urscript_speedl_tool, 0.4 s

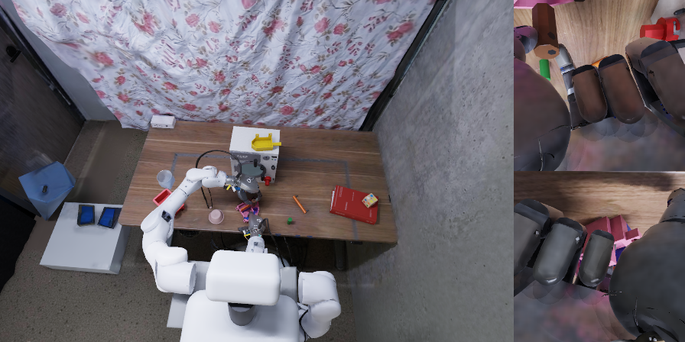R -32 1369 496, -29 95 12, -56 -7 -83, 73, tips -74 -120 233, -73 -208 232, -25 -141 141, -5 -144 132, 11 -151 128. L 10 1274 582, 12 98 -18, 83 0 55, 18, tips -67 150 214, -69 181 219, -35 149 125, -21 153 116, -2 162 108. Camera 1383, 2 86 52, 100 -2 0

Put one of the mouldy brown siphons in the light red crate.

speedl(in_tool([0.000, 0.000, 0.000, 0.00, 0.00, 0.00]), a=5) # right
rq_move(49) # right
set_thumb([0.000, 0.000, 0.000]) # right
set_index([0.000, 0.000, 0.000]) # right
set_middle([0.000, 0.000, 0.000]) # right
set_ring([0.000, 0.000, 0.000]) # right
set_little([0.000, 0.000, 0.000]) # right
speedl(in_tool([0.132, -0.175, -0.046, -0.16, 0.00, -0.75]), a=5) # left
rq_move(255) # left
set_thumb([0.000, 0.000, 0.000]) # left
set_index([0.000, 0.000, 0.000]) # left
set_middle([0.000, 0.000, 0.000]) # left
set_ring([0.000, 0.000, 0.000]) # left
set_little([0.000, 0.000, 0.000]) # left
